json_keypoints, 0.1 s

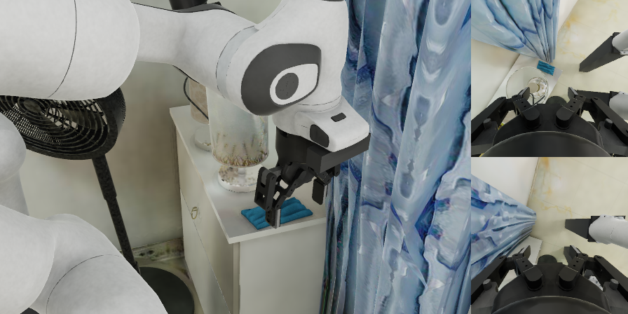R 328 -230 306, -1 0 -100, -100 0 1, 85. L 474 199 359, 11 -36 -92, -99 -16 -5, 85. Camera -146 -691 848, 51 65 -56, 79 -61 0
{"right": {"points": [329.4, -229.9, 426.0, 380.6, -230.2, 305.4, 275.6, -230.1, 306.6]}, "left": {"points": [460.6, 243.1, 469.9, 422.4, 190.9, 356.2, 525.4, 207.9, 361.8]}}

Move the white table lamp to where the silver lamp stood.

{"right": {"points": [329.4, -229.9, 426.0, 380.5, -230.2, 305.4, 275.6, -230.1, 306.5]}, "left": {"points": [462.4, 241.8, 468.0, 423.5, 189.6, 354.4, 526.9, 206.6, 359.6]}}
